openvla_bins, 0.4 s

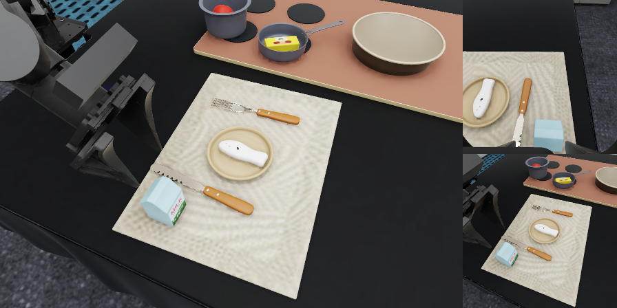R -125 12 421, 72 59 37, -35 77 -54, 62. Camera 468, -2 -58 -82

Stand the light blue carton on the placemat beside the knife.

done
